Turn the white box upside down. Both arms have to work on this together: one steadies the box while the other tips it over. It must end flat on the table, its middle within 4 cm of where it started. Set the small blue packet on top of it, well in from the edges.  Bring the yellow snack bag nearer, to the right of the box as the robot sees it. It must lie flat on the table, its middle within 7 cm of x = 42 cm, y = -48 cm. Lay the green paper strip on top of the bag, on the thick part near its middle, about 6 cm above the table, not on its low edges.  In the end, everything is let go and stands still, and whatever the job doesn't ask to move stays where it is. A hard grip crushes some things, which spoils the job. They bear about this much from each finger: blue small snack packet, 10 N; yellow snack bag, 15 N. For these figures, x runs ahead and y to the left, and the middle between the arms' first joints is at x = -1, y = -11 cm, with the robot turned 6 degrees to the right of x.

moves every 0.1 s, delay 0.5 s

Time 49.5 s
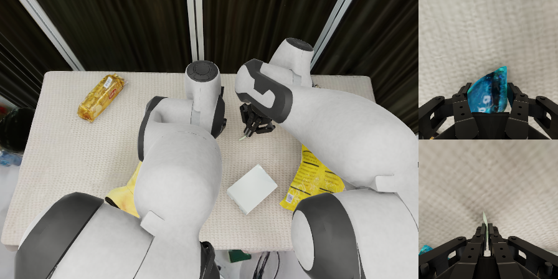C569 R534709338475593471575499433003e555587254 L498712340500600500599500483049e479584244

R500454500 L498451497
R500446500 L499443496
R500459499 L499457494
R501476499 L499474493
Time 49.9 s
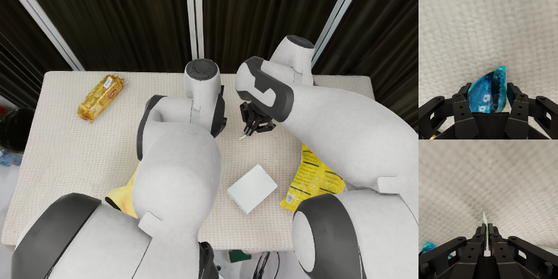C569 R534706338475592471575499433003e555586253 L498709341501600500599499483049e478582243

R501494498 L498492493501498503500
R501506497 L498503494501498504500
R501509497 L498505496501498504500
R500509497 L499504498501499504500
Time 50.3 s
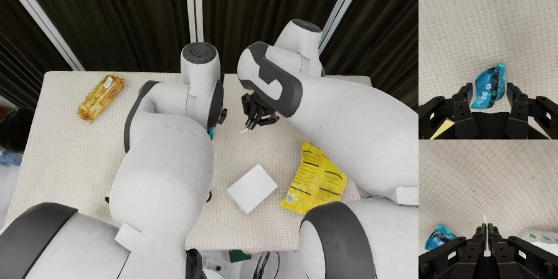C569 R533690339475593471575499433003e555580249 L498693342503600499598497481049e475576240

R500507499 L500502501501499503500
R500505500 L500501503
R499502502 L499501504
R499500502 L499502504
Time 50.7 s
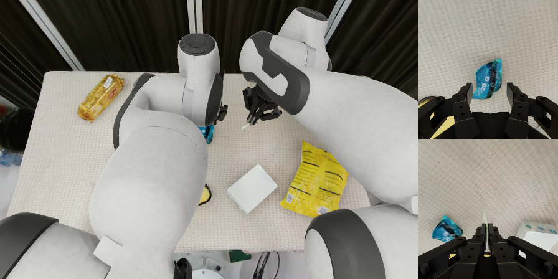C569 R534688339475593472575499433003e555578248 L498692340502600499598498482049e474573238

R498499503 L499502504
R498499502 L500502503
R498499501 L501501503
L501500502
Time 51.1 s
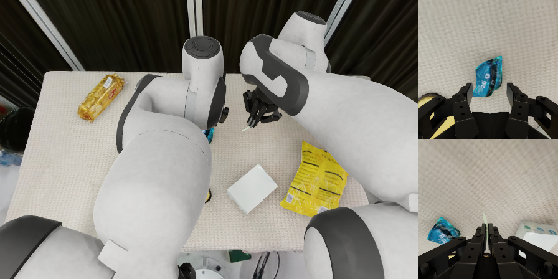C569 R534690338475592470574498433003e555579248 L498692339500600499599500483049e475573237

L502500502
L502499502
L502499502
hold
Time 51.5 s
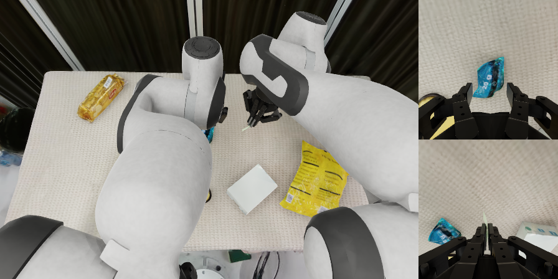C569 R534690338475593471574499433003e555579248 L497693340499600499599501483049e475574238

hold
hold
hold
hold
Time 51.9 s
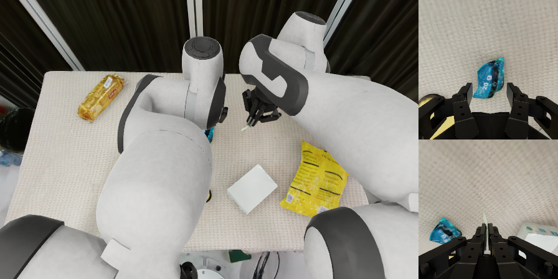C569 R534690338475593471575499433003e555579248 L498692340499600500599501483049e475574238

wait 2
L500503499500500499527
L501506499500500499527
L502508499500500499525
L503511499500500499512
L504512499
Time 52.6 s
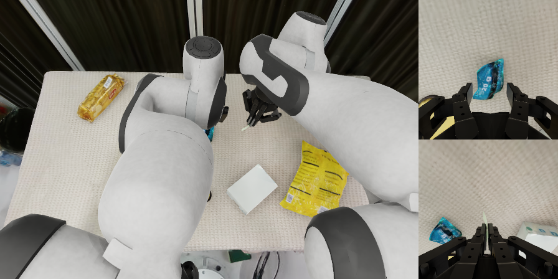C569 R534690338475593471575500433003e555579248 L498693340499600500598501483050e476574238

L505512500
L505512501
L505511502
L505510502
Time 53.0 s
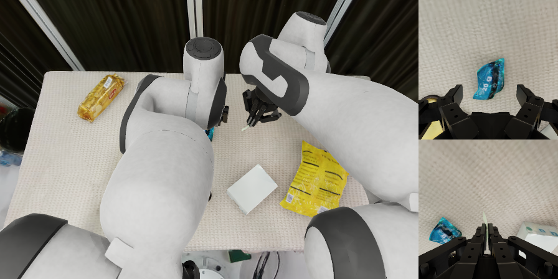C569 R534690338475593471575500433003e555579248 L498694340498600499598501482075e476575238

L505510502501499497500
L505510503501499497500
L505511503501499497500
L505511503501499497500
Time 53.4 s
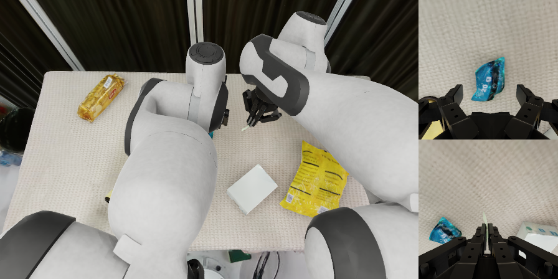C569 R534690338475593471575500433003e555579248 L498697339497600499598502482075e477576239

L505512502501499497500
L505512502501498496500
L505512502501498496500
L505512502500498496500
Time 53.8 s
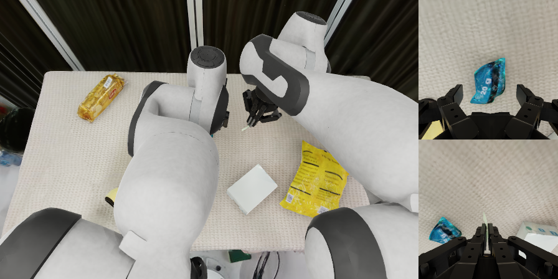C569 R534690338475593471575500433003e555579248 L498700339497600499598503481075e478577239

L505512502500499496500
L505510503501499496500
L505509503501499496500
L506510503501499496500
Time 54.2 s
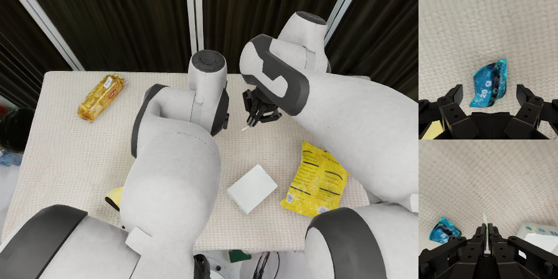C569 R534690338475593471575500433003e555579248 L498703339497600500598503482075e478579240

L506510503501499496500
L506511503501500496500
L505512503501500496500
L505512503501500496500
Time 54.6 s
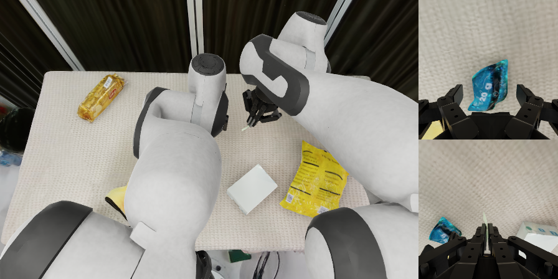C569 R534690338475593471575500433003e555579248 L498706339496600499598503482075e479580241

L505512503501500496492
L505512503501500496492
L505510503501500496487
L505509503501500496494
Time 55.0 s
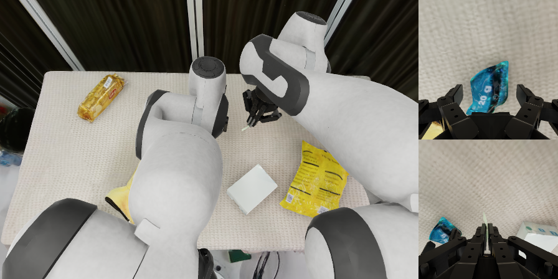C569 R534690338475593471575500433003e555579248 L498708339497600499598503483075e479582242

L505507503500500496495
L505506503500500496500
L505505503501500496500
L505505502501500496500
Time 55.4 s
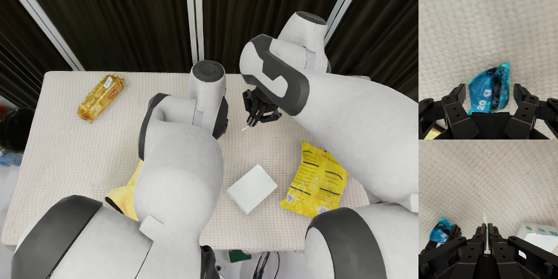C569 R534690338475593471575500433003e555579248 L498711339496600499598503483067e480583243

L505506502501500496500
L505507502501500496500
L505508502501501496500
L505509502501501496500
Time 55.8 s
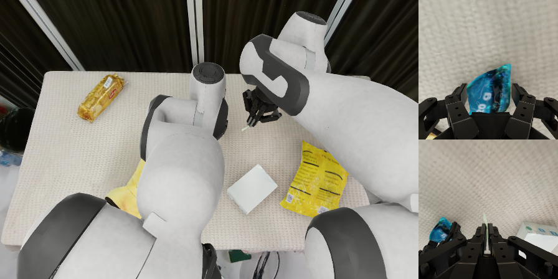C569 R534690338475593471575500433003e555579248 L498713339497600499599503483062e480584244

L504510502501501496500
L504511502501501496500
L504511502501500497500
L504512502501500497500
L503511502501500497500
L500500500500500500500
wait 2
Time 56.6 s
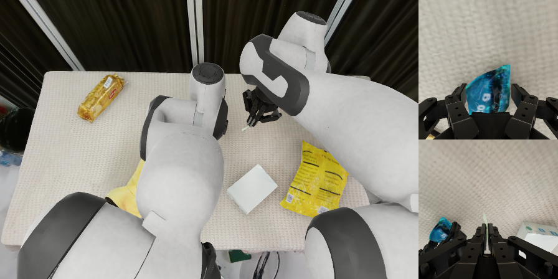C569 R534690338475593471575500433003e555579248 L498713339497600499599503483062e480584244

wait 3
L501501500500500499493
L501501500500501497493
L502502500500501497486
L499502500500500498493
L499502500500500498494
L497503500
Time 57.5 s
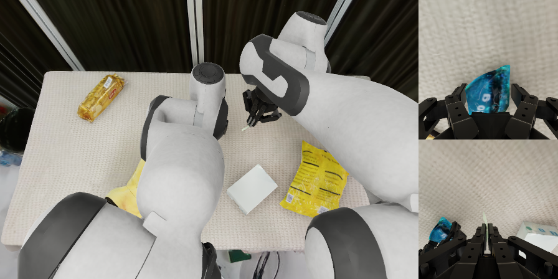C569 R534690338475593471575500433003e555579248 L498713339497600499599503483062e480584244

L497502499
L497500499
L497494499
L497488499
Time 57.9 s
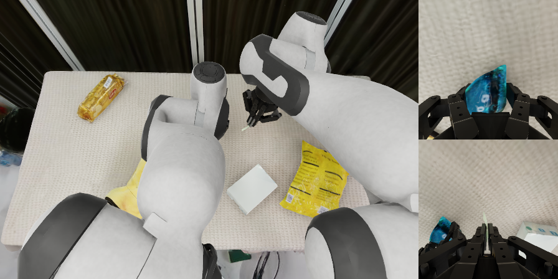C569 R534690338475593471575500433003e555579248 L499712340498600500598502483048e480584244

L497475499
L499463498
L501446496
L501434494
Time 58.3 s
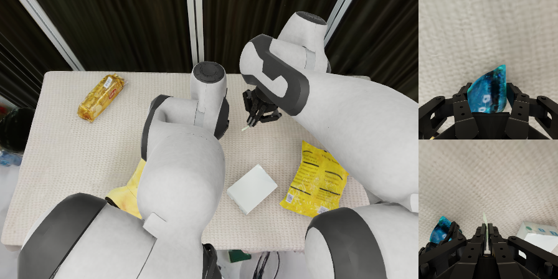C569 R534690338475593471575500433003e555579248 L499712340498600500598502483048e480584244

L500446493
L499463492
L500500500
L500500500500500500500
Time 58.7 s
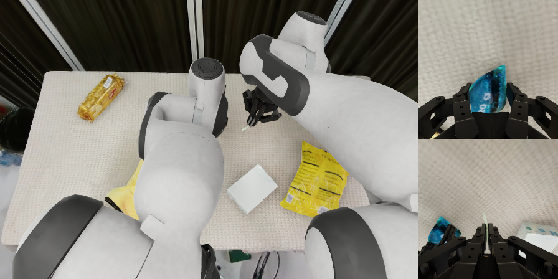C569 R534690338475593471575500433003e555579248 L499707341498600500599502483048e479581242

L499503500
hold
L502496502
L502496502
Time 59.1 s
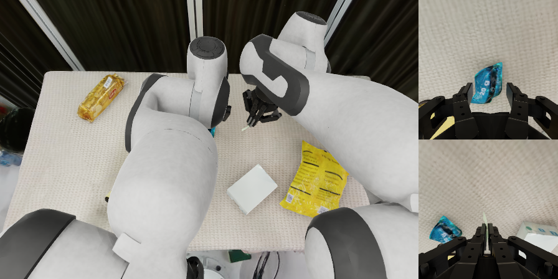C569 R534690338475593471575500433003e555579248 L500693342500600501598500483048e477576239

L501497501
L500498500
L499498499
L499498499
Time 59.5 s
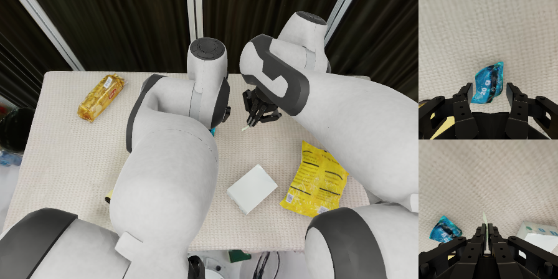C569 R534690338475593471575500433003e555579248 L500695342499600500598501483048e477577239

L499497498
L500497498
L500498498
L500500497
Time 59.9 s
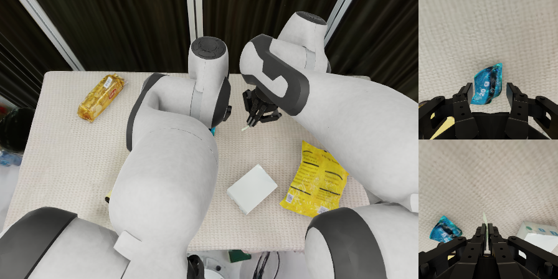C569 R534690338475593471575500433003e555579248 L500695342499600500598501483048e476577240

L499501497
L498502497
L498501497
L499501498
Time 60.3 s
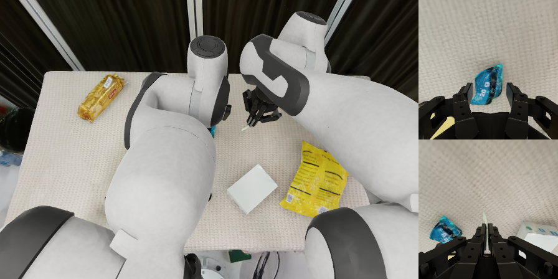C569 R534690338475593471575500433003e555579248 L500694343500600501598501483048e476576240

hold
hold
hold
hold
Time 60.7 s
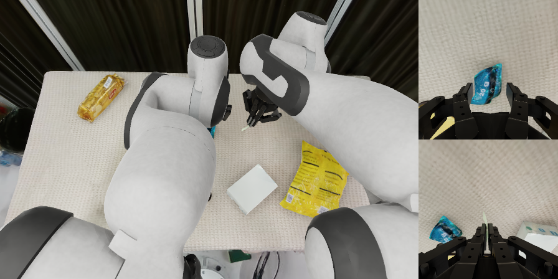C569 R534690338475593471575500433003e555579248 L500694342499600500599501483048e476576240

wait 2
L500504497500500500527
L500508494500501500527
L499515492500501500526
L500521492500501501513
L500526494
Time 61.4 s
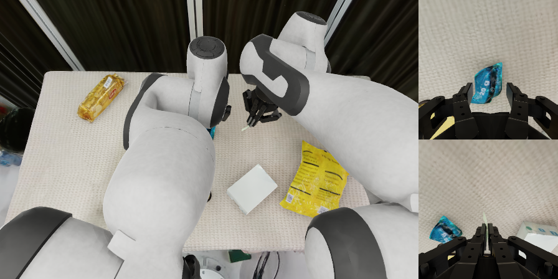C569 R534690338475593471575500433003e555579248 L500694342500600500599500483048e476576240

L500529498
L499527502
L499526505
L500524507
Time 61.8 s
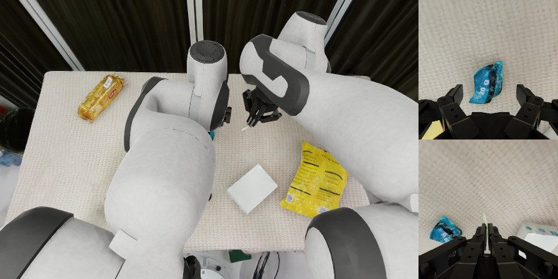C569 R534690338475593471575500433003e555579248 L500698340499600500598501482075e476576240

L500522507
L501518508
L501517508
L502516508
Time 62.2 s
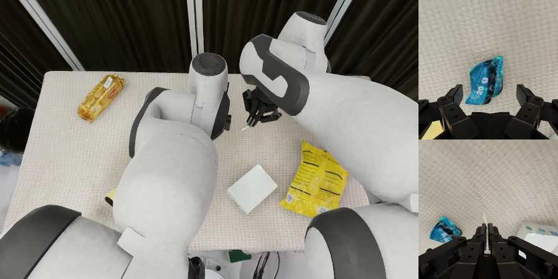C569 R534690338475593471575500433003e555579248 L500704338498600501598502482075e477578240

L503517508500501498500
L503516509500501498492
L503516509500501498492
L503513509500501498485
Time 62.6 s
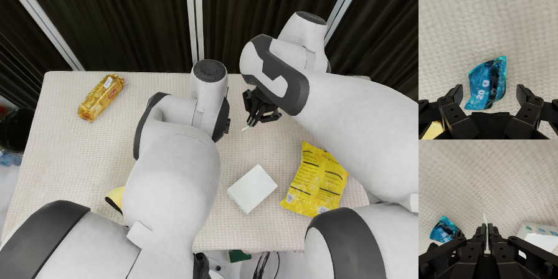C569 R534690338475593471575500433003e555579248 L499707337497600501598503482075e478579241

L503511509500501498492
L503509509500501498493
L503508509
L503508509
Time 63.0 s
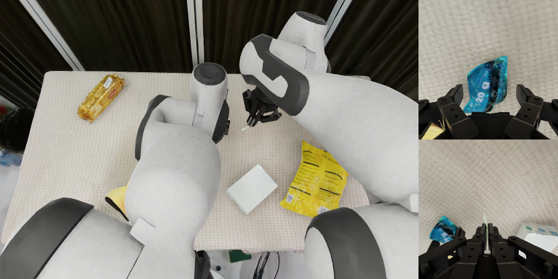C569 R534690338475593471575500433003e555579248 L499709337497600501598503481068e478580242

L503508509
L502506508
L502504506
L501501503
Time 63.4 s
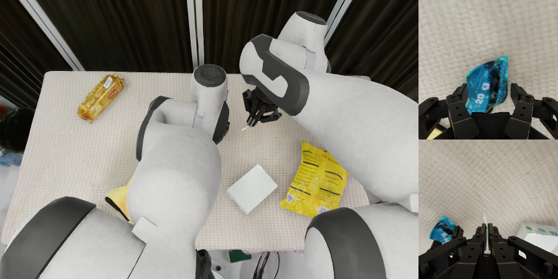C569 R534690338475593471575500433003e555579248 L499710337497600501598503481060e479581242

hold
L500498498500499500495
L499498497500499500495
L499499497500499500495
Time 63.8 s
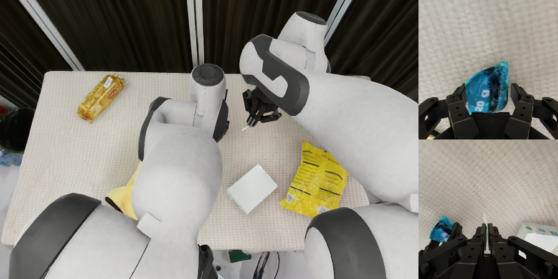C569 R534690338475593471575500433003e555579248 L500712340498600501598502480060e479583244

L498499497
L498499497
L498499497
L498499497
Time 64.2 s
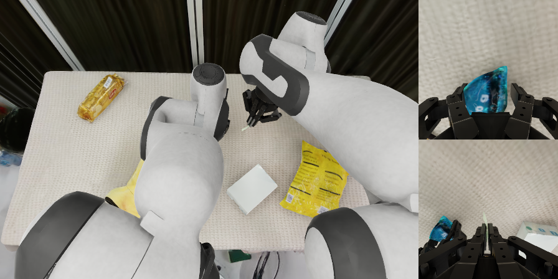C569 R534690338475593471575500433003e555579248 L500712340499600501598501481055e479584244

L498499497
L498499497
L498499497
L498499497
L498499497
L499499497
L500499498
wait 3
L502499501
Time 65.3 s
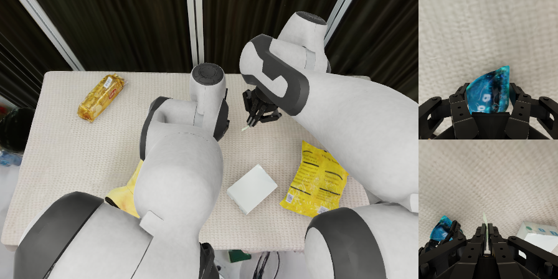C569 R534690338475593471575500433003e555579248 L500712340499600501598501481054e479583244

hold
hold
hold
hold
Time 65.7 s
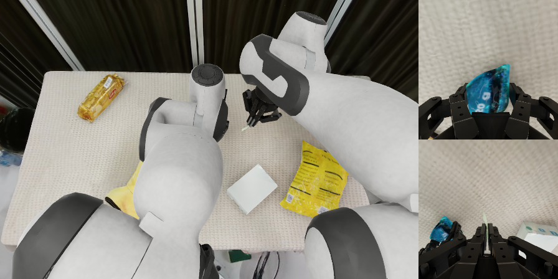C569 R534690338475593471575500433003e555579248 L500712339499600501598501481054e479583244

hold
L499500501
L499501501
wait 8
L499502501
L499504501
L500504501
L500504501
L501504501500501500495
L501504501500501500495
L501504501500501500495
L500504501
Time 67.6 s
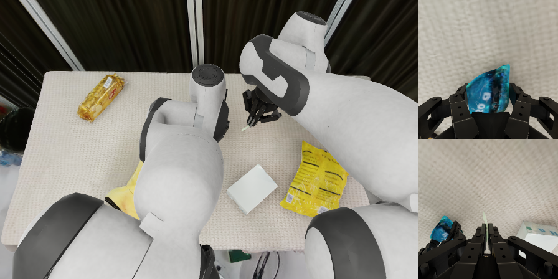C569 R534690338475593471575500433003e555579248 L500712339499600501598502482054e479583243

L500504501
L500504501
L500504501
L500504501
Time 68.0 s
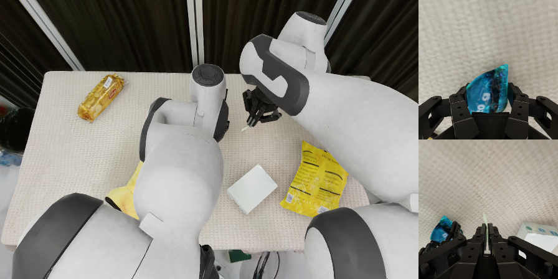C569 R534690338475593471575500433003e555579248 L500712339499600502598501481049e479583243

L499504501
L500504501
L499504501
L499504501
L499504501
L500504501
L499504501
L500504501
L500504501
L499504501
L499502501499501501536
L499499501499501501536
L500495501499501501534
L500490501499501501521
L500489500499509500508
L500487500499517500500
